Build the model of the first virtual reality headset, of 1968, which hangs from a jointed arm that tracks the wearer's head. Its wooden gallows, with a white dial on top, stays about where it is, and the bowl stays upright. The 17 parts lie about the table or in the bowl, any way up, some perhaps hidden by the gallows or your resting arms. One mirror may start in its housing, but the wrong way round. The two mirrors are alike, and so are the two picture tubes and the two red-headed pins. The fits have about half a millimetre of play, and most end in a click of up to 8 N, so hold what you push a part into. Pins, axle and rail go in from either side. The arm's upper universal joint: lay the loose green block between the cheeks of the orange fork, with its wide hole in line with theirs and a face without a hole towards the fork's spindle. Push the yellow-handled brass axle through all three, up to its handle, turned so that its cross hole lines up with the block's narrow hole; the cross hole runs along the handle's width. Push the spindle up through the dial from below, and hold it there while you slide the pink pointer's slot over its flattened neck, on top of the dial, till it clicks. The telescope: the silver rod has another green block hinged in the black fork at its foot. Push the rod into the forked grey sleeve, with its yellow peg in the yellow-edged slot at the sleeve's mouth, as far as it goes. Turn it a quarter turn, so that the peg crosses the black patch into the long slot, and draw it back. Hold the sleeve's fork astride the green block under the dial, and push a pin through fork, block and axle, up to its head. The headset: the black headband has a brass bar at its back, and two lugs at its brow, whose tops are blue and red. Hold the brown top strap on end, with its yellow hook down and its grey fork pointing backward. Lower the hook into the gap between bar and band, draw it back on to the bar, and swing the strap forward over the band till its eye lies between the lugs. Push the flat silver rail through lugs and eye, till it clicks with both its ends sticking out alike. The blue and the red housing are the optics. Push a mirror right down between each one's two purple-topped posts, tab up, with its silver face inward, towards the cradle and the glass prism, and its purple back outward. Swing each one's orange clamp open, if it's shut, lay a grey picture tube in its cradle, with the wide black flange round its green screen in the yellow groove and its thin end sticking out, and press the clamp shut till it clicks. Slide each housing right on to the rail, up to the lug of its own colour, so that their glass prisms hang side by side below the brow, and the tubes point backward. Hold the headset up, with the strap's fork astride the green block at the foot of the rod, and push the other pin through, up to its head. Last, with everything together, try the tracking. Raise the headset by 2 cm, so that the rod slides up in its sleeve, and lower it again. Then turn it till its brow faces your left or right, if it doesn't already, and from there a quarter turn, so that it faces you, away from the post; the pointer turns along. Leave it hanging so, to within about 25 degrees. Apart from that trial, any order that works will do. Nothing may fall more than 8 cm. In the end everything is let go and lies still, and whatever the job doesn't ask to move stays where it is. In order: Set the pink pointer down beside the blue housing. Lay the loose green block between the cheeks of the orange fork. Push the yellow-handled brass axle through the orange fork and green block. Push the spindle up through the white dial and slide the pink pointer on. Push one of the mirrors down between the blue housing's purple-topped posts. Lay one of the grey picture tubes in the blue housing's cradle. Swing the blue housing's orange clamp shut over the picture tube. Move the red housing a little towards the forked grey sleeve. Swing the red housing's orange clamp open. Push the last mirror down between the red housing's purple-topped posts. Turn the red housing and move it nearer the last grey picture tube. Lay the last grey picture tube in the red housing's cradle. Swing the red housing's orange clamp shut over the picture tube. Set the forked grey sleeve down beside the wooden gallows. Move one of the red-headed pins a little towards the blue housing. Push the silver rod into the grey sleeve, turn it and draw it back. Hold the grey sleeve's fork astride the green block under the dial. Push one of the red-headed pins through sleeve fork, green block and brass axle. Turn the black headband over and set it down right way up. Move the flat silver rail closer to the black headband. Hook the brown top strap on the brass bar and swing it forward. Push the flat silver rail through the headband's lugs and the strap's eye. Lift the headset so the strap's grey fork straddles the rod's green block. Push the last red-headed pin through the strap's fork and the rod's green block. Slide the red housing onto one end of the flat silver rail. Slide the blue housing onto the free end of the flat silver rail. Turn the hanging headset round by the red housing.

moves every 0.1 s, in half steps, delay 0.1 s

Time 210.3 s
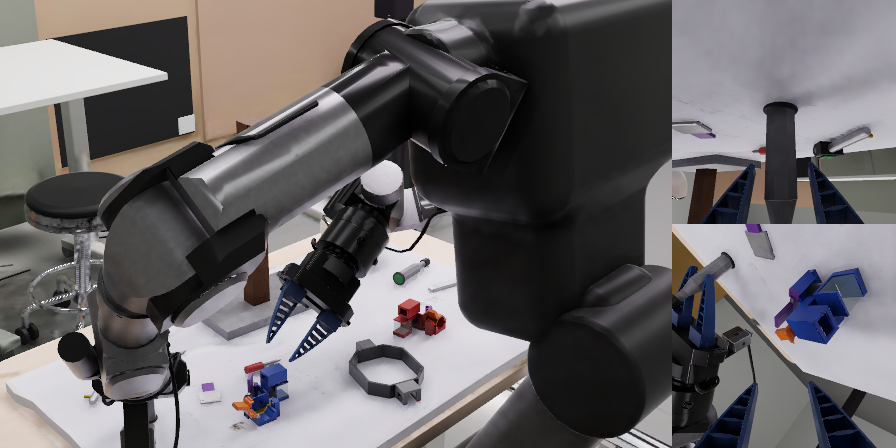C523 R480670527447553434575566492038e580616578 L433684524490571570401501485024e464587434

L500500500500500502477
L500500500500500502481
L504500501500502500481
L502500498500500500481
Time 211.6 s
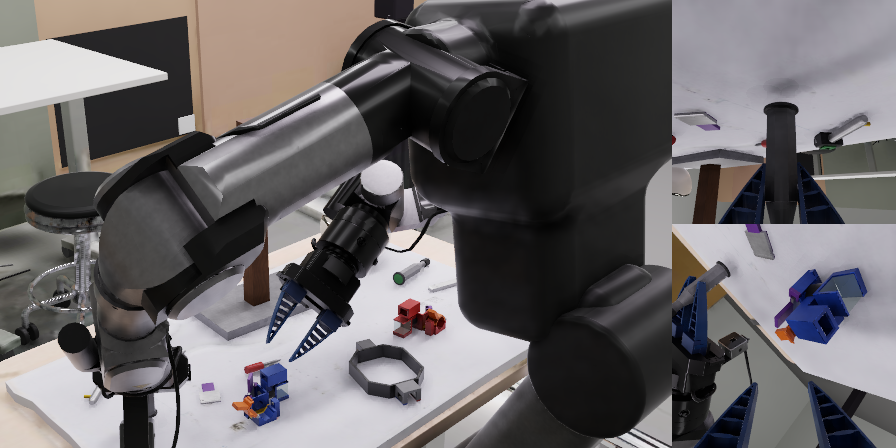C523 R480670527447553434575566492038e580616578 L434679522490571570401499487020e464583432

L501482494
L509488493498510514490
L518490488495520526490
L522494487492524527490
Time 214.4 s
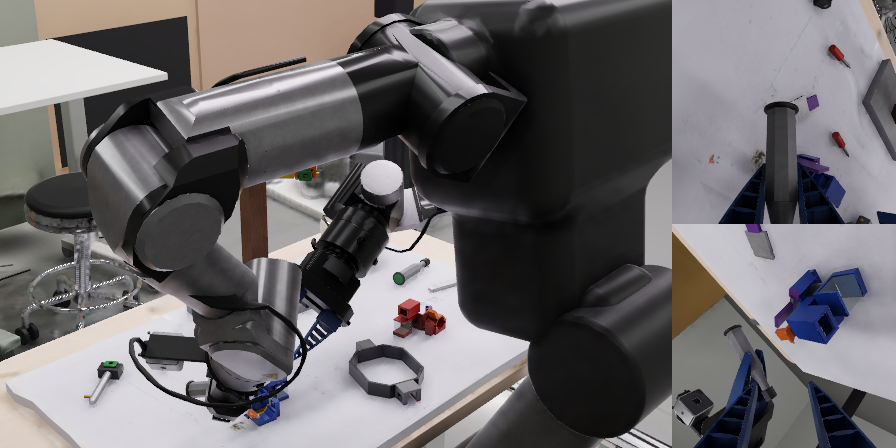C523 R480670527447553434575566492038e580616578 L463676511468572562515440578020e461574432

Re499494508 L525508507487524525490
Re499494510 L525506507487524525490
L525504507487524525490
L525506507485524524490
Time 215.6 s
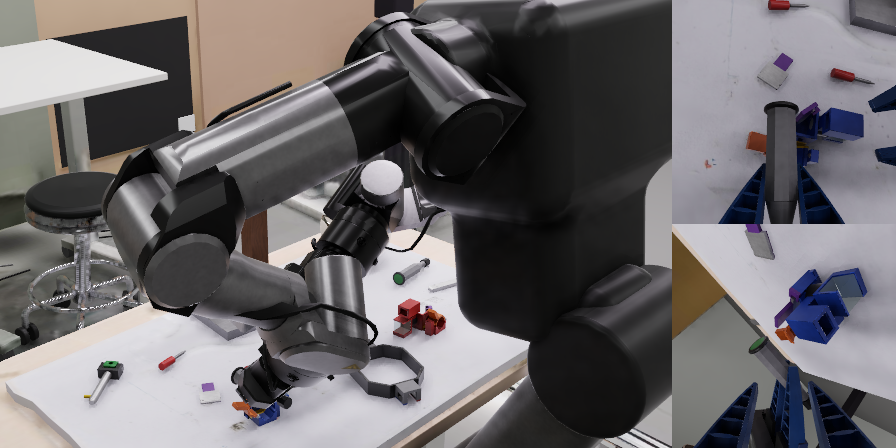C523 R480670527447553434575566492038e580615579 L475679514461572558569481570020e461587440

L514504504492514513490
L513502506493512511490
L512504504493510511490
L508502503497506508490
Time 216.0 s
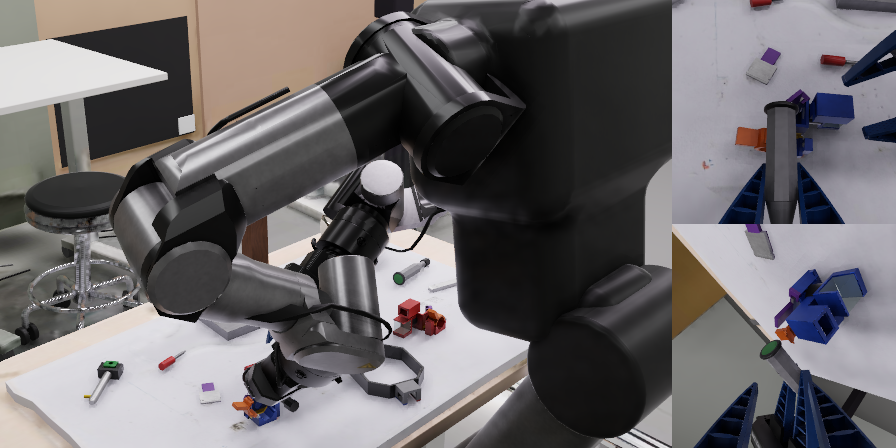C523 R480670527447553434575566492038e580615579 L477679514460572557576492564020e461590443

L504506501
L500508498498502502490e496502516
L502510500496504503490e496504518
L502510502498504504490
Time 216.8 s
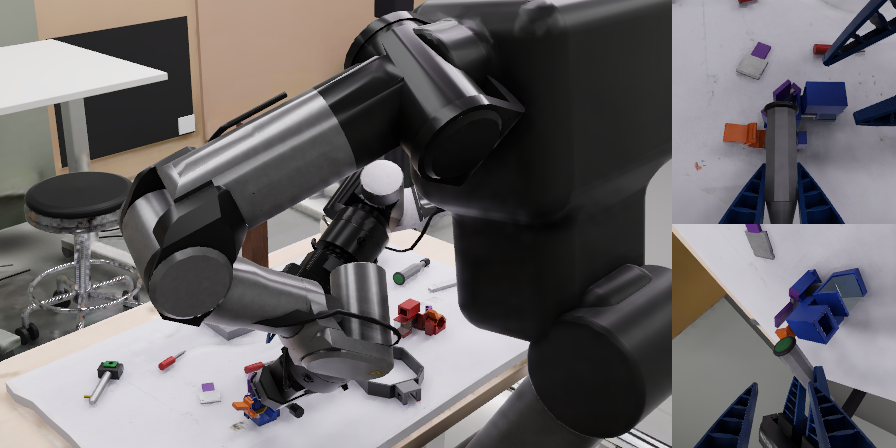C523 R480670527447553434575566492038e580615579 L479682515459571557579497561020e462593447

L500510500498504504490
L500506502
hold
hold
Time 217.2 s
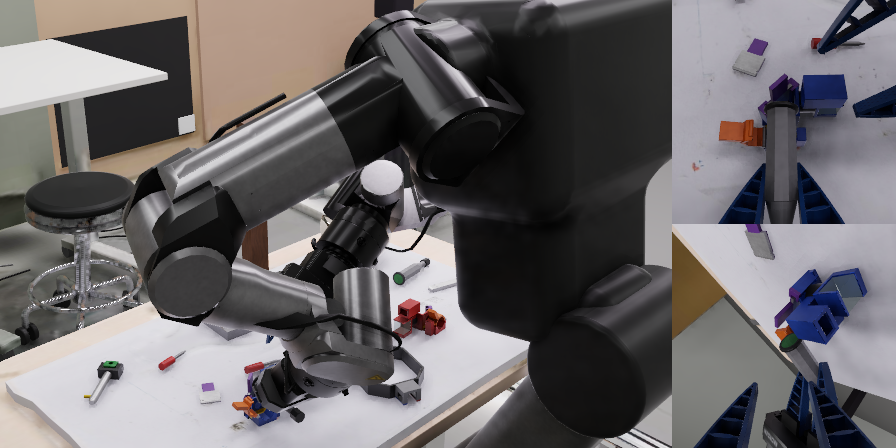C523 R480670527447553434575566492038e580615579 L480684515459571557581499559020e462594449

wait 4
L498504500
L498508500
L500510500500498500490
L500508500
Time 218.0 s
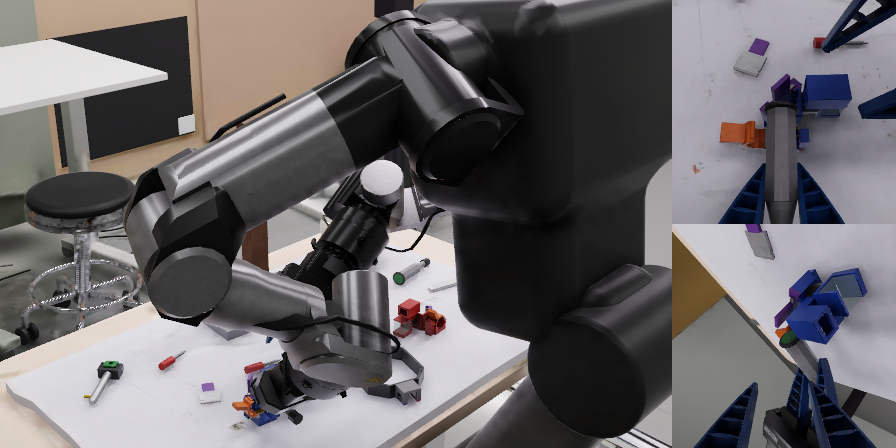C523 R480670527447553434575566492038e580615579 L479685515458571557580500559020e462594449

L502506498
hold
hold
hold
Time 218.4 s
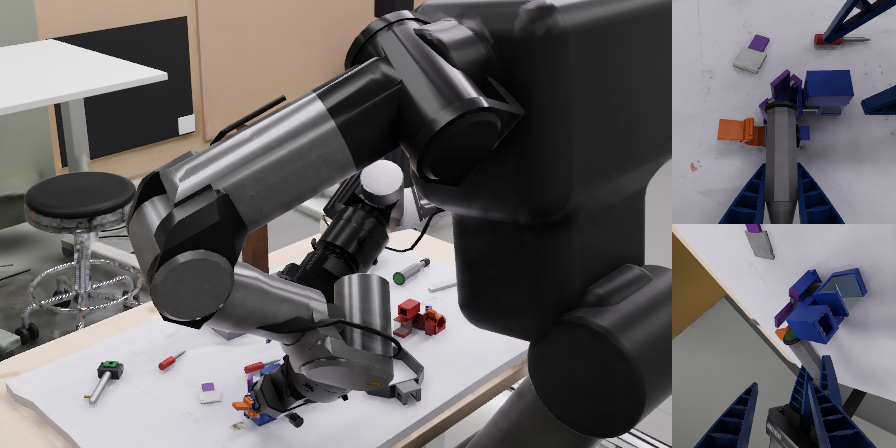C523 R480670527447553434575566492038e580615579 L479686515458571556580500560020e462595450

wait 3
L498500502
L498500502502500498490
L498502502
L498504500
L500508500
L502510500
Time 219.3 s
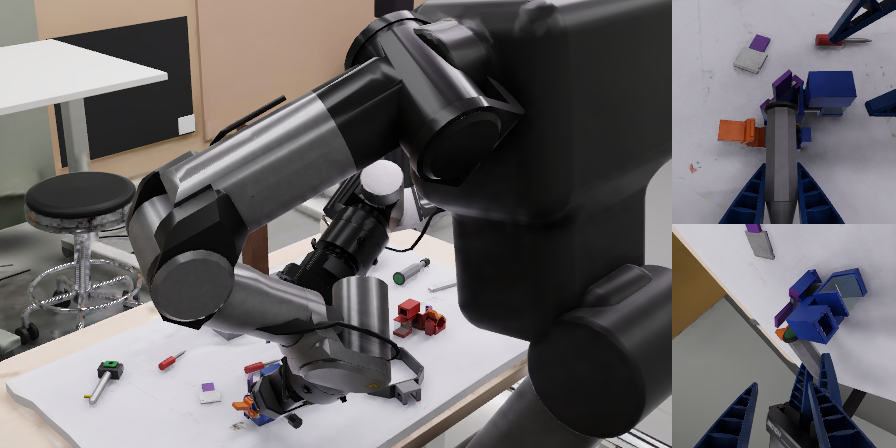C523 R480670527447553434575566492038e580615579 L479687515458571557580499560020e462595449

L502506500
L502506500
L502508500e507506491
L502510500e507506491
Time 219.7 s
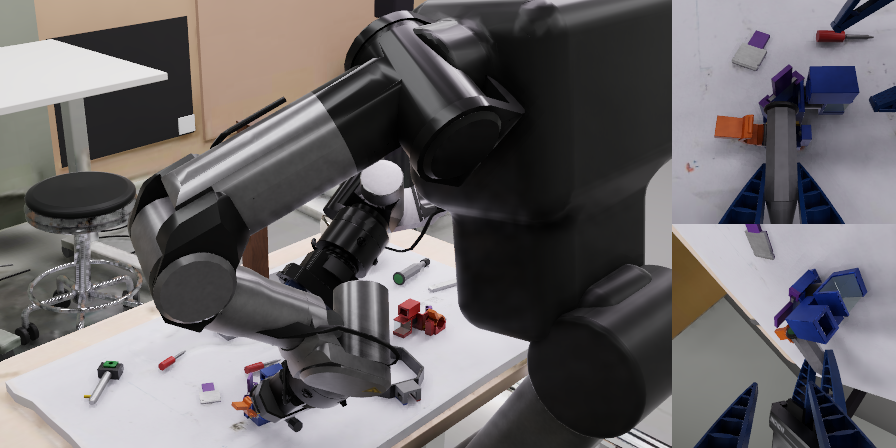C523 R480670527447553434575566492038e580615579 L479688515458571557580499560020e463596449

L500510498
L500506500
L502506502
L502508502
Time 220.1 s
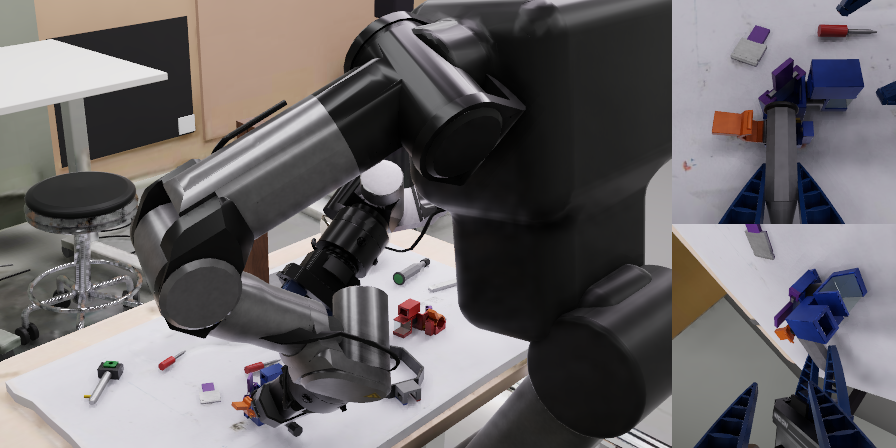C523 R480670527447553434575566492038e580615579 L479690515458571557580499560020e464597449

L502510500
L500510500
L502506500
L502506500
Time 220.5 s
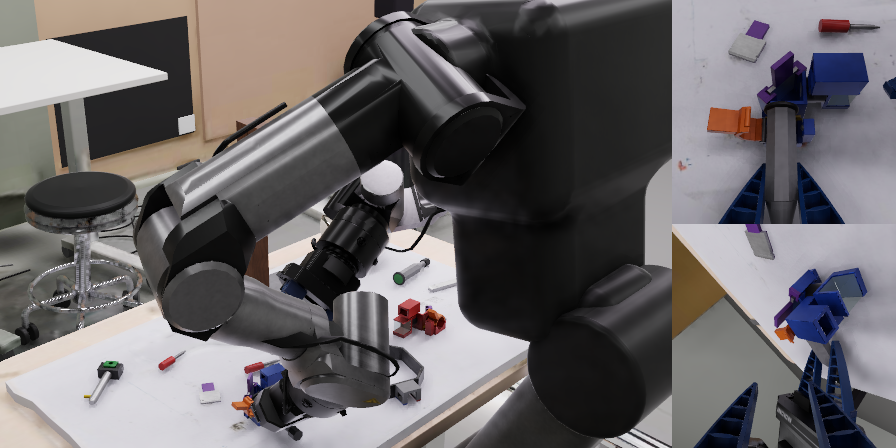C523 R480670527447553434575566492038e580615579 L479691515458571557580499560020e464598449

L502508500
L502510500
L502510502
L502508502
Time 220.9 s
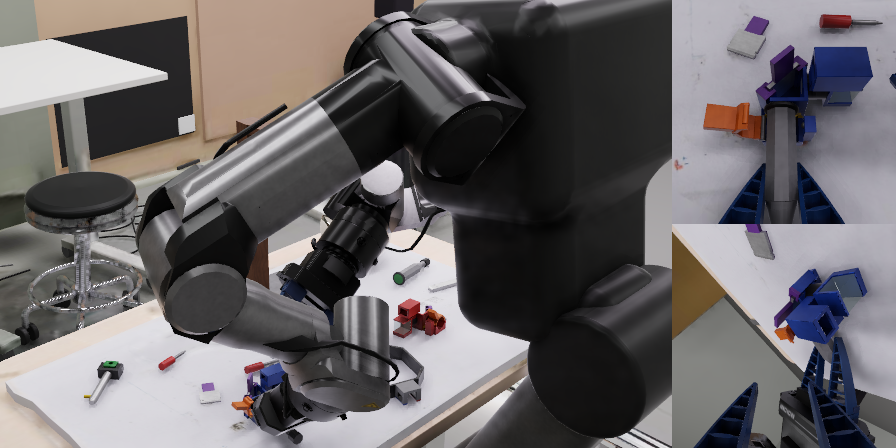C523 R480670527447553434575566492038e580615579 L479693515458571557580499560020e465599449

hold
hold
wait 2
R509498509 L500500500500500500514
R518498516 L500500500500500500510
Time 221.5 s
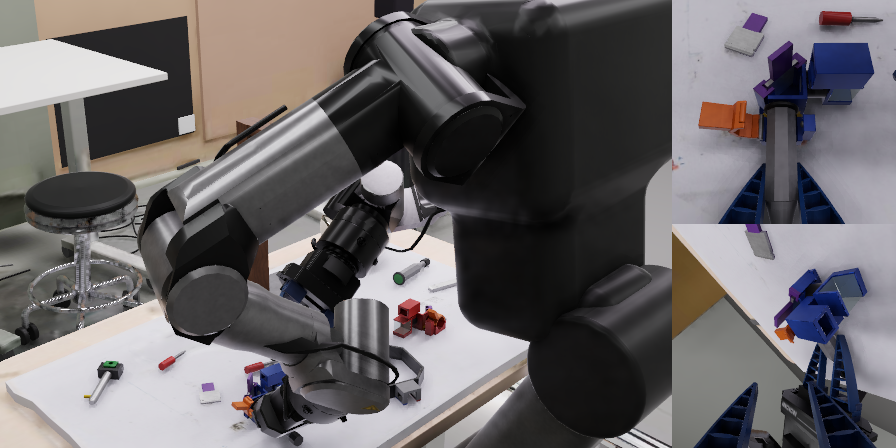C523 R481670527447553434575566492038e581615579 L479693515458571557580499560021e465599450

R522498521 L500500500500500500508
R522496521
R521496523
R522496521
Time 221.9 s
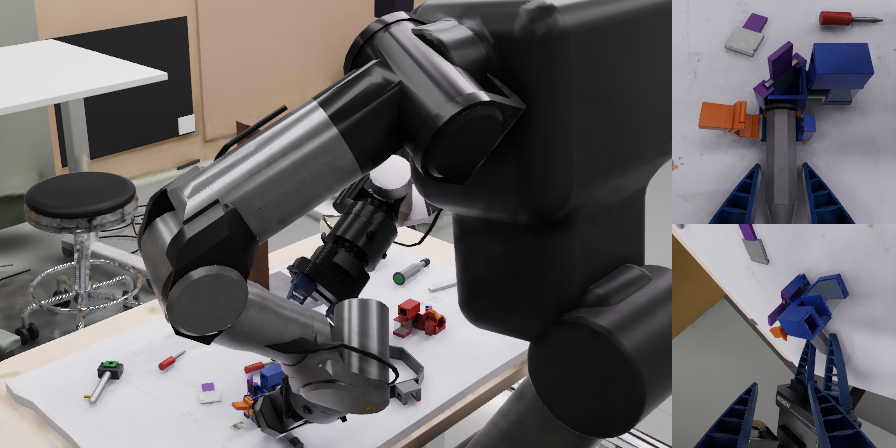C523 R485669532447553434575566492038e584615582 L479693515458571557580499560030e465599450

R522496521
R516496516
R518498516 L505490493
R520496519 L508482487502502498500
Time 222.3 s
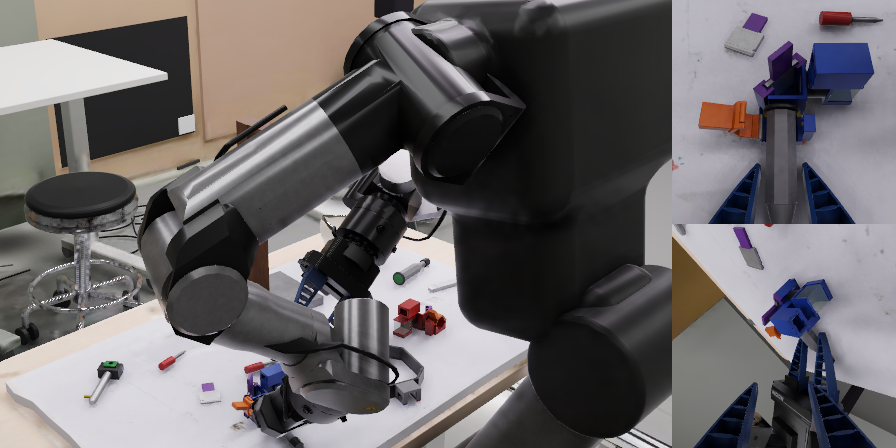C523 R488669535447553434575566492038e588614583 L479693515458571557580499560030e465599449

R522498521 L510478483
R522496521 L508480481500502498500
R522496521 L510478483
R521496523 L508478481502502498500e502486468
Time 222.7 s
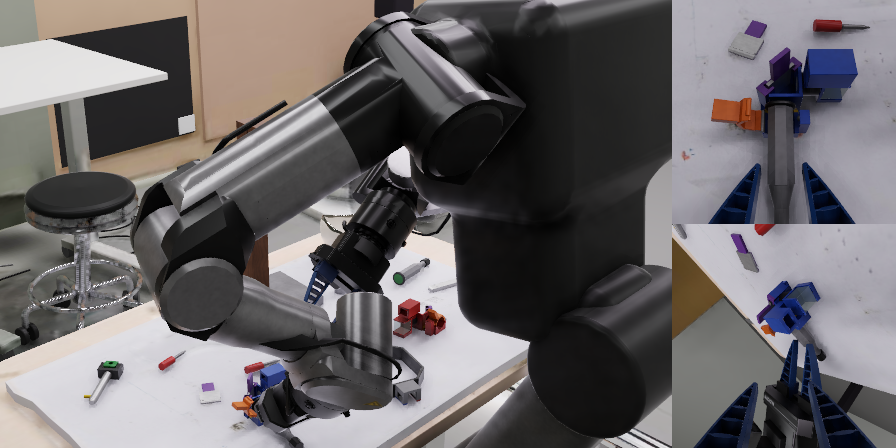C523 R492668539447553434575566492038e592613585 L481689512460570559581497559030e464596446

R522496521 L512478481e504484466
R516498516 L506486483
R516498516 L501488494502504496500
R520496519 L494488497506508497500
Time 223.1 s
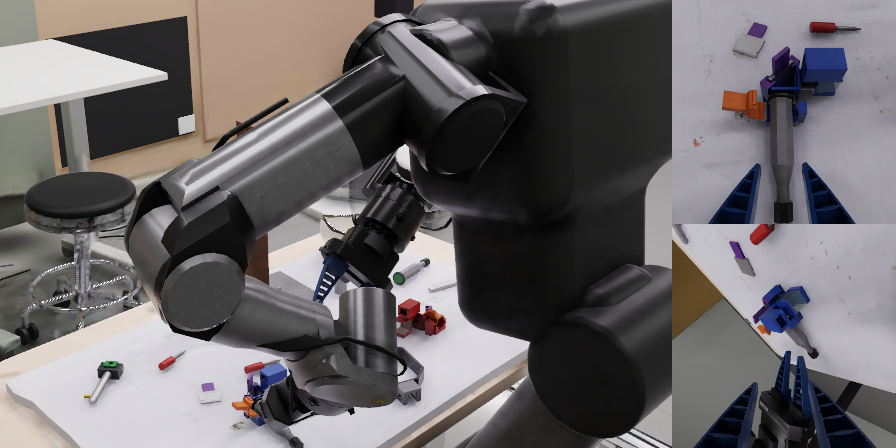C523 R495667543447553434575566492038e595612587 L482685510462570560582495558030e464594441

R523496521 L492488499506508499500
R522496521 L492490497504508497500
R522496521 L490488499506508497500e499474474
R521496523 L488488498506508499500e504476470
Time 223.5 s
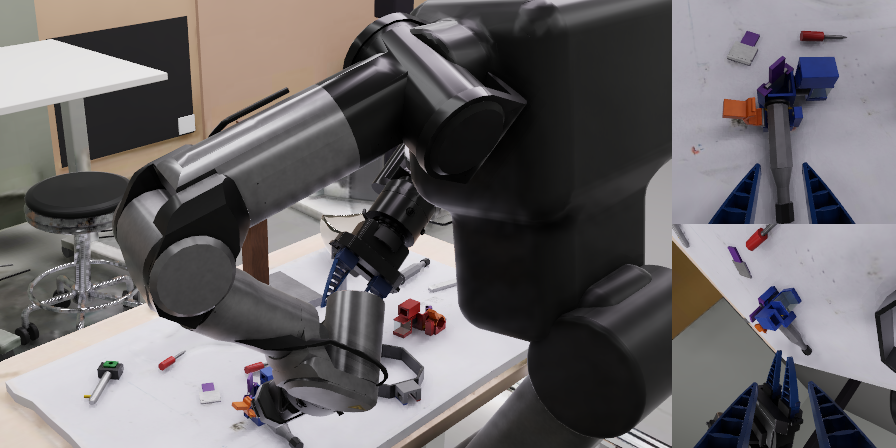C523 R500666547447553434575566492038e599611588 L482683510468568566585490552030e463589439

R522496521 L490490497504506497500
R516498516 L492492497
R516498516 L492492499504504499500
R520496519 L494488501506508499500
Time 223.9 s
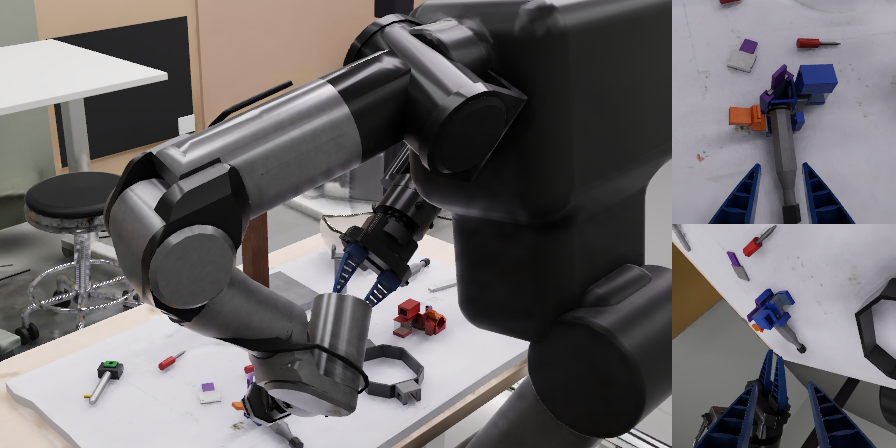C523 R503665551447553434575566492038e602609589 L481680510473566570587485548030e463584434

R523496521 L488488496506508499500e505478476
R523496521 L490490497506508499500e507480475
R522496521 L489492495504508499500
R521496523 L490490497504508497500
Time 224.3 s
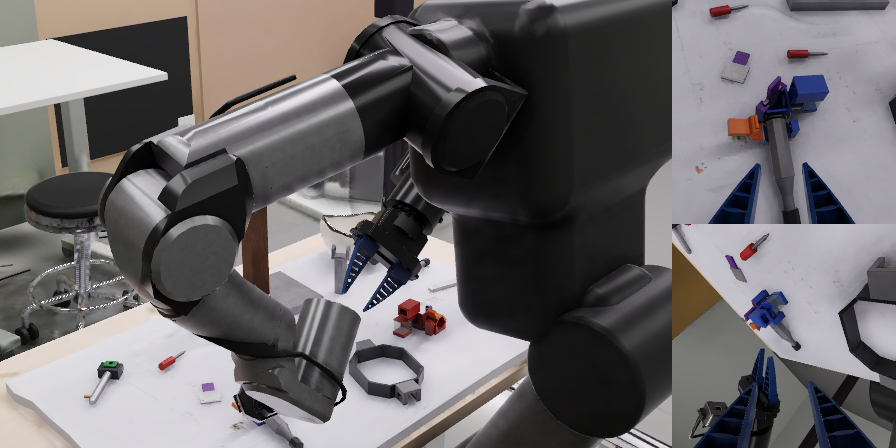C523 R507665555447553434575566492038e605608590 L480678509478563574589482542030e463581431

R522496521 L488488498506508499500
R516498516 L490490501504506501500
R516498516 L492492499502506500500
R520496519 L492488501504508499500e506486485
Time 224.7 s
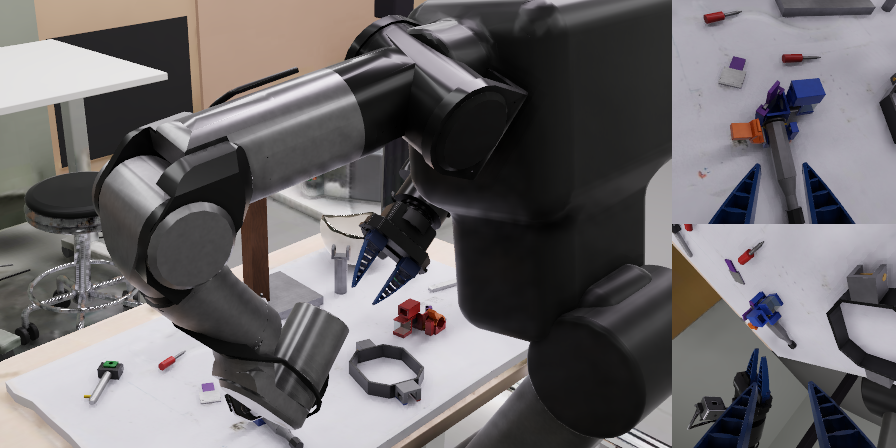C523 R511664558447553434575566492038e608606591 L479676509483561577591479536030e463577430

R523498523 L490488499506508499500e506484485
R523498523 L491490495504508499500
R523498523 L493492495504510499500
R521496523 L490490499504510501500
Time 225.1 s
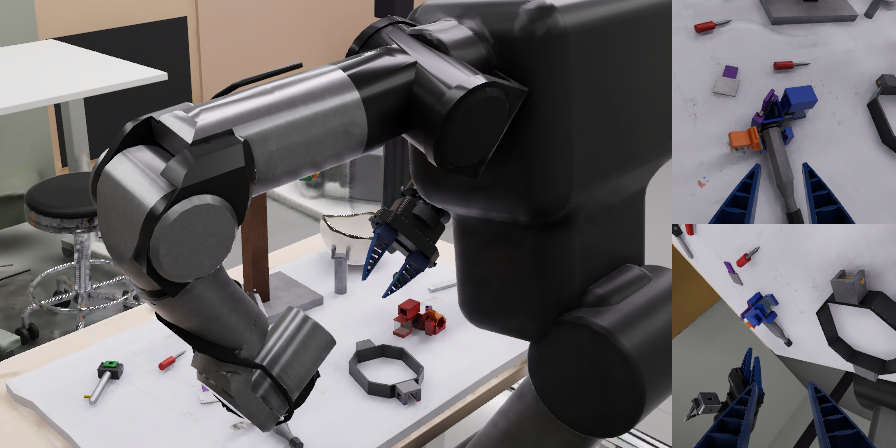C523 R515663562447553434575566492038e610605592 L477674509489558580592476530030e463575428

R522496521 L492490497504510501500
R516498516 L494492497502506498500
R518500516 L492494497502506500500
R520498519 L494492497504508501500
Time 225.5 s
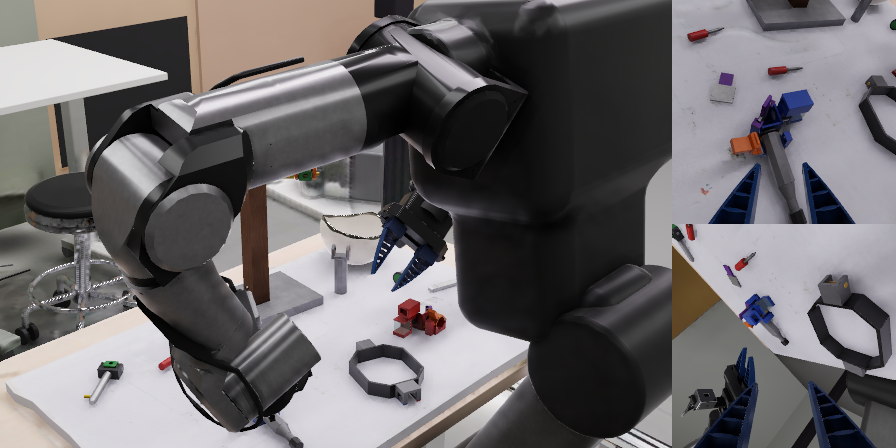C523 R518662566447553434575566492038e613603593 L476672509494556582594474524030e463572428

R523496523 L493490495504510501500
R523496523 L492490497502510498500
R521498523 L492490497502510500500
R521498523 L492490497504510501500e501492496
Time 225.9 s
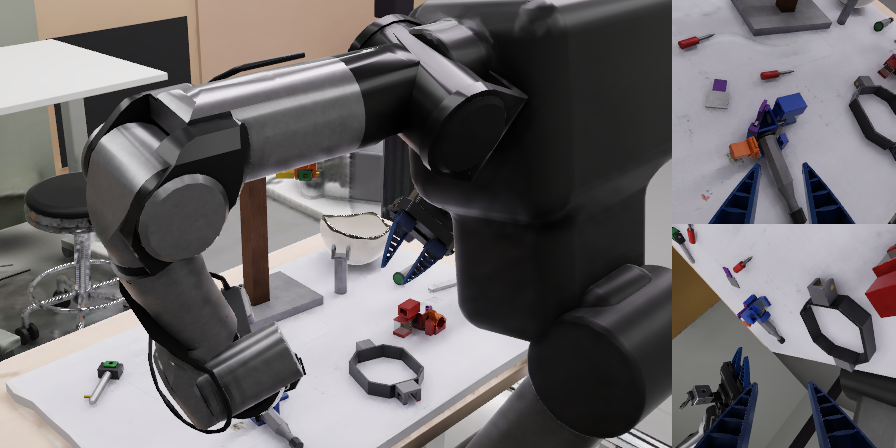C523 R523661571447553434575566492038e615602593 L476670508501554584595473516030e462570428

R522496521 L492490497504510501500
R518498516 L492494497502506500500
R518498516 L494494497502508500500
R520496519 L497492496502510500500
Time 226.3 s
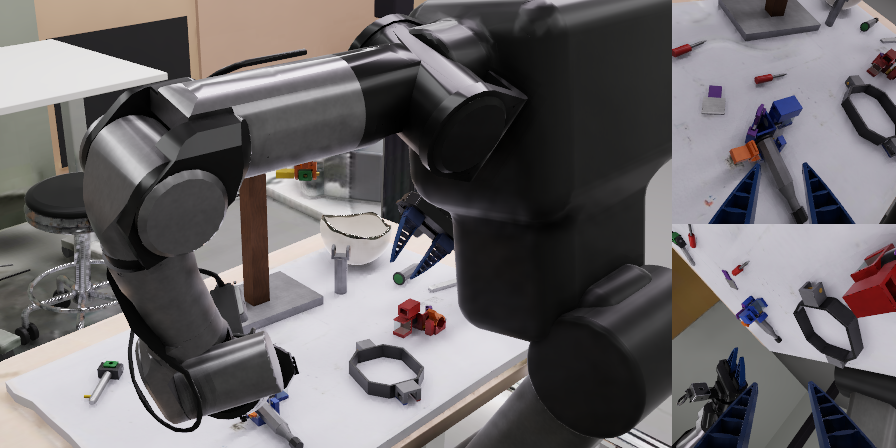C523 R527661574447553434575566492038e617600594 L475669508507552585595471510030e462568429

R521496523 L493490495502510502500
R521496523 L494490497502510500500
R523498523 L494492497504510501500
R523498521 L494492497504510501500e502498496
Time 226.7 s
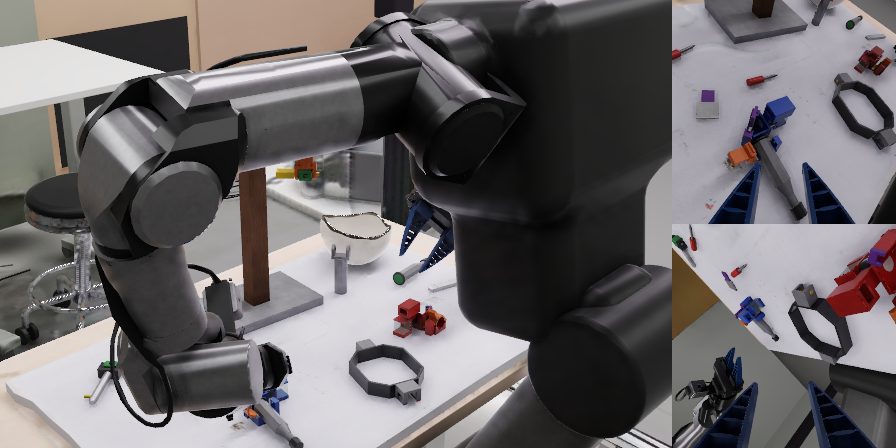C523 R531660578447553434575566492038e618599595 L474667507513550585596471502030e461567429

R522496521 L494492497502510500500e503496494
R516496516 L492494497502506502500
R518498518 L495494495502508502500
R520498519 L496492498502510500500
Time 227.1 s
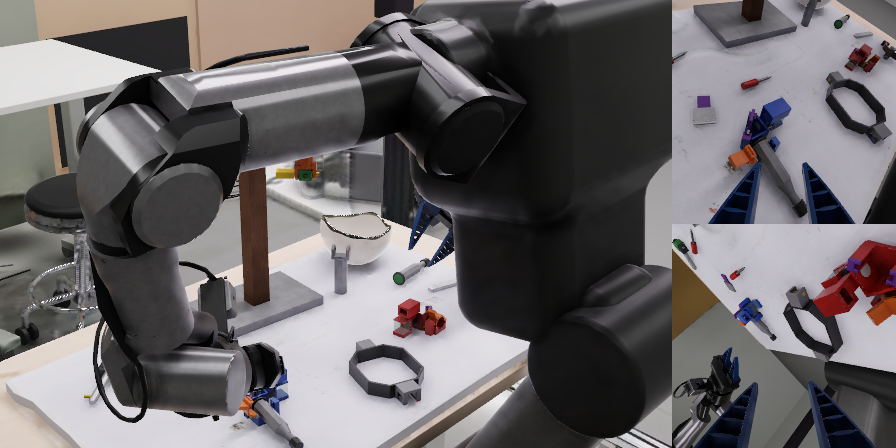C523 R534659582447553434575566492038e620597595 L474666506519549585596471496030e461567429

R521496523 L494492497502510502500
R522496521 L496494498500510502500
R523496521 L497494496500510500500
R523496521 L494492497502510502500
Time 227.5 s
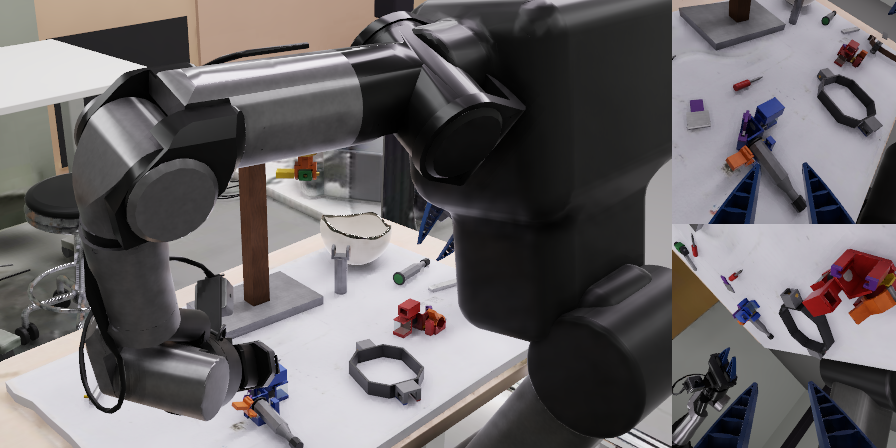C523 R538658586447553434575566492038e620596596 L474664506525549584595471488030e460566430

R521496523 L495494495502510502500
R516498516 L496494498502508500500e503500494
R516496518 L496496498500508502500e503502494
R518494520 L496496498500508502500
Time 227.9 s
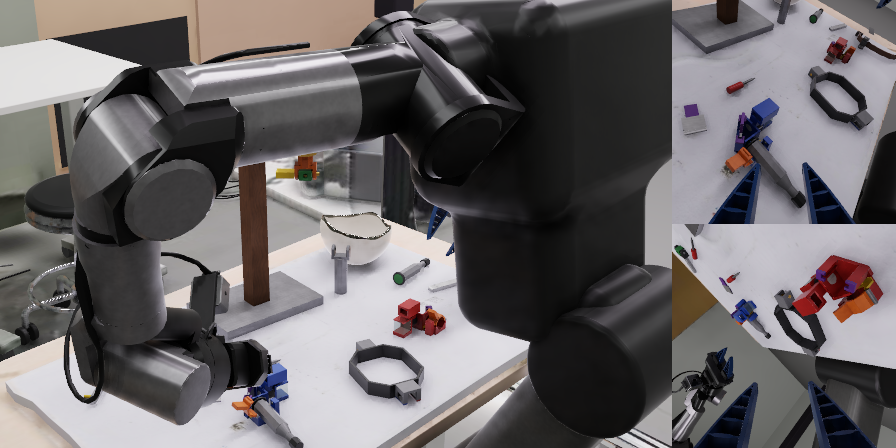C523 R542658590447553434575565492038e621595596 L474663505530548582594472482030e460565431

R519494523 L497496496500510502500
R519494523 L496496498502510502500
R519494523 L496496498502510502500
R519494523 L498496498500510502500
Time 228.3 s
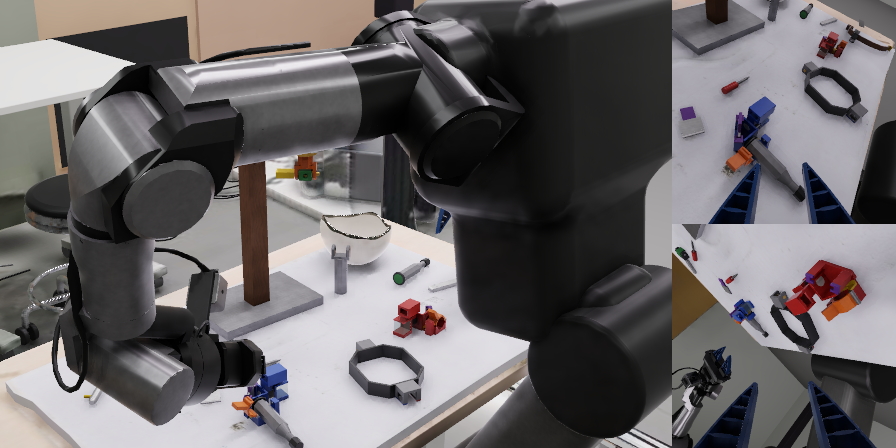C523 R546657594447553434575565492038e621593597 L473663504535548580593474475030e459565431

R519494523 L498496498499510504500
R514496518 L498496498500508502500
R507498509 L497496494499520506500
L497496492497532510500
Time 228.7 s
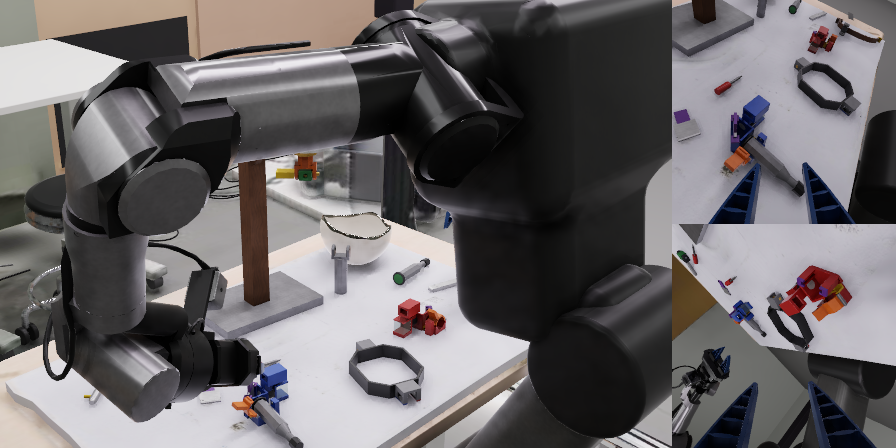C523 R549657597447553434575565492038e621593598 L473662503541550576591476466030e458564433

L493500495494534513500
L493504495494534515500e492496515
L494508497492534519500e494496513
L494512501491532521500
